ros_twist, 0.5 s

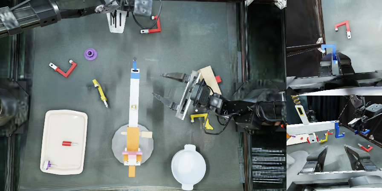R 69 -82 119, 36 91 -18, 93 -37 1, 57. L 336 22 81, 36 -35 -87, -92 4 -40, 9. Camera -3 -2 699, 7 -5 -100, 0 -100 5

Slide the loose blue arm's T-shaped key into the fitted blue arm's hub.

right_twist: {linear: {x: 0.000, y: 0.001, z: 0.001}, angular: {x: 0.00, y: 0.01, z: 0.00}}
right_gripper: {position: 0.058}
left_twist: {linear: {x: -0.033, y: -0.063, z: 0.082}, angular: {x: -0.64, y: -0.15, z: 0.03}}
left_gripper: {position: 0.000}
